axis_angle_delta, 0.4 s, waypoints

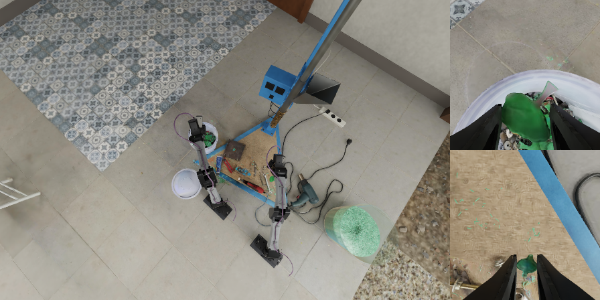R 487 107 87, 36 9 -93, 19 -98 -2, 18. L 315 692 206, 45 47 -76, 68 -74 -5, 43. Camera 79 228 1362, 19 17 -97, 66 -75 0

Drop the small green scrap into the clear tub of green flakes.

right position: 0.6 0.2 2.7; rotation: 0.47 -0.88 -0.09 3.2; gripper: 1.3
left position: 0.0 -0.1 1.6; rotation: 0.88 -0.48 0.00 1.9; gripper: 3.8
